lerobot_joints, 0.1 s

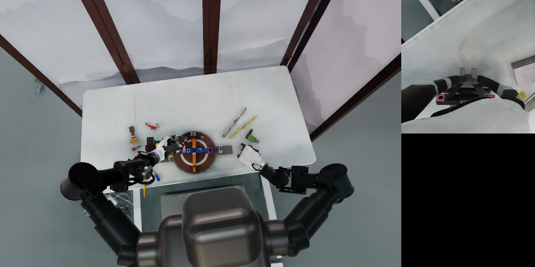R joints 59 -47 -24 100 -135 -14 -30, 356 -213 37, 26 -12 -96, 46 89 1, 21, tips -30 132 183, -35 170 191, -34 130 137, -57 133 135, -75 133 133. L joints -100 39 39 -110 -44 16 -19, 409 70 220, 25 -97 6, 83 18 -52, 25, tips 47 129 181, 54 170 189, 48 129 136, 70 130 131, 89 132 128. Camera 40 19 1244, 36 -2 -93, -8 -100 -2
{"right_j1.pos": 59.4, "right_j2.pos": -46.8, "right_j3.pos": -23.6, "right_j4.pos": 100.4, "right_j5.pos": -135.1, "right_j6.pos": -13.5, "right_j7.pos": -29.9, "right_grip.pos": 23, "right_thumb_x.pos": -29.9, "right_thumb_y.pos": 131.8, "right_thumb_z.pos": 183.0, "right_index_x.pos": -35.1, "right_index_y.pos": 169.5, "right_index_z.pos": 191.2, "right_middle_x.pos": -34.4, "right_middle_y.pos": 130.3, "right_middle_z.pos": 137.1, "right_ring_x.pos": -57.1, "right_ring_y.pos": 132.6, "right_ring_z.pos": 135.4, "right_little_x.pos": -75.4, "right_little_y.pos": 132.6, "right_little_z.pos": 133.3, "left_j1.pos": -99.5, "left_j2.pos": 38.9, "left_j3.pos": 38.7, "left_j4.pos": -110.1, "left_j5.pos": -44.2, "left_j6.pos": 16.3, "left_j7.pos": -19.4, "left_grip.pos": 28, "left_thumb_x.pos": 47.2, "left_thumb_y.pos": 128.8, "left_thumb_z.pos": 181.4, "left_index_x.pos": 53.9, "left_index_y.pos": 169.9, "left_index_z.pos": 189.5, "left_middle_x.pos": 47.9, "left_middle_y.pos": 129.1, "left_middle_z.pos": 135.6, "left_ring_x.pos": 69.6, "left_ring_y.pos": 130.2, "left_ring_z.pos": 131.1, "left_little_x.pos": 88.6, "left_little_y.pos": 132.1, "left_little_z.pos": 128.1}

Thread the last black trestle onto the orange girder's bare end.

{"right_j1.pos": 58.5, "right_j2.pos": -46.1, "right_j3.pos": -23.9, "right_j4.pos": 99.6, "right_j5.pos": -135.6, "right_j6.pos": -14.0, "right_j7.pos": -30.4, "right_grip.pos": 0, "right_thumb_x.pos": -29.9, "right_thumb_y.pos": 131.7, "right_thumb_z.pos": 183.0, "right_index_x.pos": -35.2, "right_index_y.pos": 169.9, "right_index_z.pos": 191.3, "right_middle_x.pos": -34.4, "right_middle_y.pos": 130.3, "right_middle_z.pos": 137.1, "right_ring_x.pos": -57.1, "right_ring_y.pos": 132.6, "right_ring_z.pos": 135.4, "right_little_x.pos": -75.4, "right_little_y.pos": 132.6, "right_little_z.pos": 133.3, "left_j1.pos": -99.5, "left_j2.pos": 38.9, "left_j3.pos": 38.7, "left_j4.pos": -110.1, "left_j5.pos": -44.2, "left_j6.pos": 16.3, "left_j7.pos": -19.4, "left_grip.pos": 29, "left_thumb_x.pos": 47.1, "left_thumb_y.pos": 129.4, "left_thumb_z.pos": 181.1, "left_index_x.pos": 53.7, "left_index_y.pos": 169.0, "left_index_z.pos": 189.3, "left_middle_x.pos": 47.9, "left_middle_y.pos": 129.1, "left_middle_z.pos": 135.6, "left_ring_x.pos": 69.5, "left_ring_y.pos": 130.2, "left_ring_z.pos": 130.9, "left_little_x.pos": 88.6, "left_little_y.pos": 132.1, "left_little_z.pos": 128.1}
